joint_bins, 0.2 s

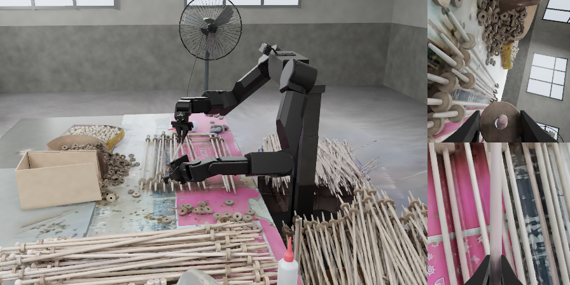R joints -43 22 44 -75 -50 47 67, 477 -51 125, 10 54 -84, 99 -17 1, 9. L joints 21 -28 -3 72 110 17 -57, 529 277 131, 62 -75 -23, 25 -9 96, 33. Camera 508 1850 811, -9 -93 -34, -100 10 0

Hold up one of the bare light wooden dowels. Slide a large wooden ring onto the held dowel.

128 128 128 128 128 128 128 0 127 129 127 131 127 129 130 0
